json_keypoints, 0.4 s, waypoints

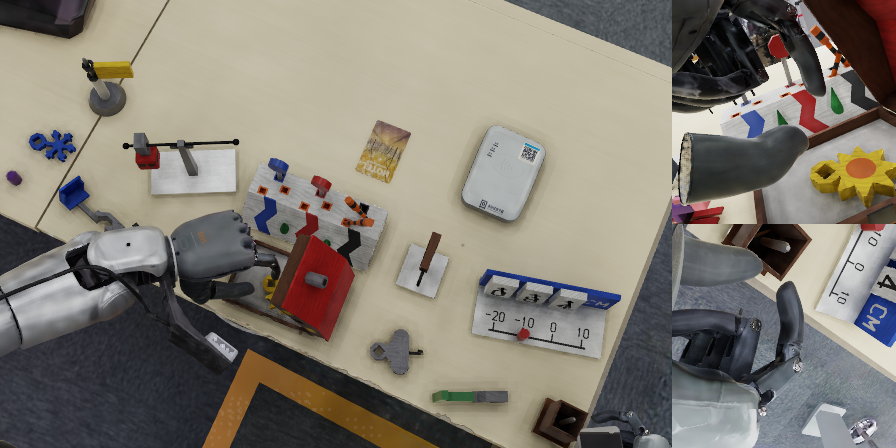R 343 -248 109, 9 76 -65, 98 4 18, 14, tips -39 153 33, -10 163 83, -19 121 31, -40 123 35, -59 115 34. L 320 201 74, 19 -36 -91, -72 58 -38, 29, tips 44 -119 87, 41 -154 120, 16 -111 61, -1 -116 67, -23 -112 66. Camera 140 -5 1228, 25 13 -96, 47 -88 0
{"right": {"points": [333.0, -338.6, 186.2, 327.0, -248.2, 105.7, 359.9, -246.9, 111.7], "thumb": [-38.9, 152.6, 33.4], "index": [-10.2, 163.4, 82.8], "middle": [-19.3, 120.6, 30.7], "ring": [-39.8, 123.4, 35.3], "little": [-58.9, 115.4, 34.4]}, "left": {"points": [297.8, 244.7, 183.9, 302.4, 215.6, 65.1, 337.8, 187.2, 83.4], "thumb": [44.4, -119.5, 87.3], "index": [40.6, -154.2, 120.1], "middle": [16.2, -110.9, 60.9], "ring": [-1.3, -115.7, 67.3], "little": [-22.6, -112.4, 66.1]}}

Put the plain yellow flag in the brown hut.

{"right": {"points": [333.0, -338.5, 186.1, 326.4, -248.2, 105.5, 360.6, -246.9, 111.7], "thumb": [-38.7, 152.7, 33.4], "index": [-10.1, 163.1, 82.7]}, "left": {"points": [352.7, 296.3, 266.5, 352.4, 293.0, 144.6, 392.9, 279.1, 152.7], "thumb": [44.4, -119.5, 87.2], "index": [40.5, -152.2, 119.6]}}
